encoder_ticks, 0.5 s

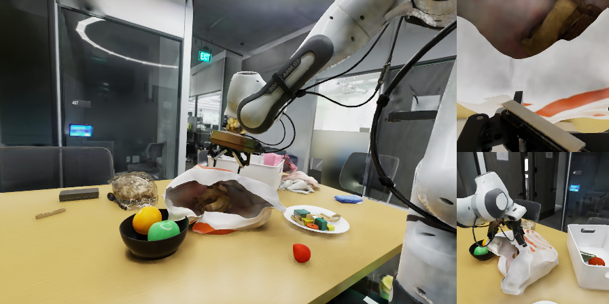R joints -3 -6 -5 -138 -26 151 72, 556 -96 173, 33 -24 -92, 84 52 16, 88. Camera 94 477 339, 62 -77 -13, -77 -63 8
2013,1976,1995,477,1754,3767,2868,88

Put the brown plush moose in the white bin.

2010,1984,2023,471,1680,3794,3030,88
